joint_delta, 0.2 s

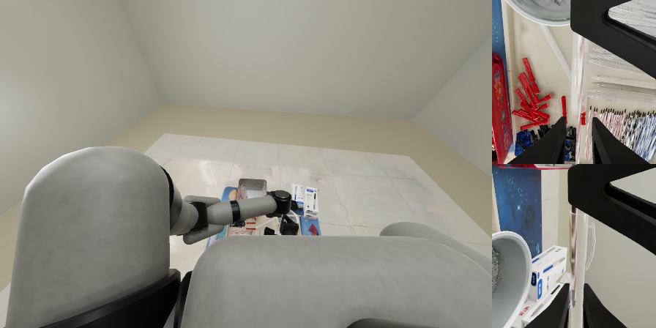R joints 41 33 -26 -113 -81 29 15, 355 -127 148, 95 -1 -30, 30 0 95, 9. L joints -20 9 -74 -93 -45 73 -66, 363 -57 155, -3 -1 -100, -100 0 3, 17. Torso joints 560. Base. Camera 66 61 808, 70 0 -71, 1 -100 0

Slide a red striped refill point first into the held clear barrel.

R500500500500500500500494 L492514496475500508496501 B500500500
